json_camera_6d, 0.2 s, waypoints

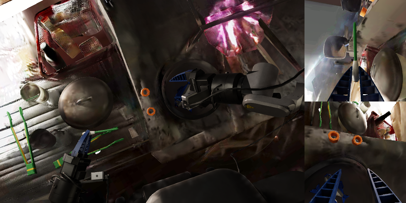R 81 -44 887, -72 -2 69, -29 -90 -33, 57. L -216 109 873, 31 -93 21, 18 28 94, 13. Camera 1001, 0 -20 -98
{"right": {"position": [0.081, -0.044, 0.887], "rotation": [-0.628, 0.438, -0.644, -0.286, -0.899, -0.332], "gripper": 0.057}, "left": {"position": [-0.216, 0.109, 0.873], "rotation": [0.932, 0.258, -0.256, 0.182, 0.277, 0.943], "gripper": 0.013}}

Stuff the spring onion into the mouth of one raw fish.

{"right": {"position": [0.092, -0.049, 0.891], "rotation": [-0.618, 0.562, -0.549, -0.529, -0.814, -0.238], "gripper": 0.058}, "left": {"position": [-0.231, 0.128, 0.875], "rotation": [0.963, 0.255, -0.091, 0.036, 0.215, 0.976], "gripper": 0.000}}
